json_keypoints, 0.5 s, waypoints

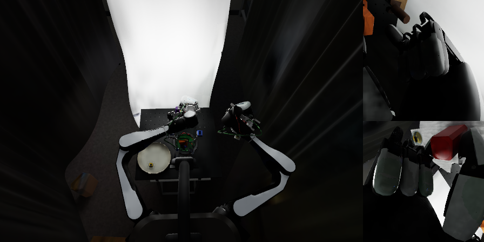R 451 -337 214, -4 -4 -100, -88 47 2, 26, tips 39 97 69, 43 48 76, 23 76 1, 39 72 -12, 53 71 -25. L 517 -33 203, -2 -27 -96, 100 -10 0, 29, tips 33 -101 76, 36 -49 83, 15 -76 10, 30 -76 -4, 44 -76 -15. Camera -127 35 1157, 54 -3 -84, -4 -100 1
{"right": {"points": [456.4, -331.6, 333.9, 471.4, -347.4, 213.7, 431.1, -325.7, 214.6], "thumb": [39.4, 96.9, 68.6], "index": [43.3, 47.7, 76.4], "middle": [23.1, 75.8, 0.6], "ring": [38.7, 72.1, -11.8], "little": [53.3, 71.1, -24.9]}, "left": {"points": [519.6, 0.1, 318.4, 541.3, -35.0, 203.1, 492.2, -30.1, 202.9], "thumb": [32.8, -101.2, 76.4], "index": [36.2, -49.2, 82.7], "middle": [14.7, -76.4, 9.8], "ring": [30.5, -76.3, -3.8], "little": [43.9, -76.4, -14.8]}}

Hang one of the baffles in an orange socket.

{"right": {"points": [456.4, -331.5, 333.8, 460.0, -341.1, 213.8, 442.4, -331.6, 214.2], "thumb": [39.9, 96.9, 68.2], "index": [43.3, 47.5, 76.5], "middle": [23.1, 75.8, 0.5], "ring": [38.7, 72.2, -11.8]}, "left": {"points": [524.8, -10.3, 274.9, 550.7, -44.8, 159.5, 495.1, -39.8, 159.0], "thumb": [32.8, -101.1, 76.3], "index": [36.1, -49.3, 82.6], "middle": [14.8, -76.5, 9.9], "ring": [30.5, -76.3, -3.7]}}
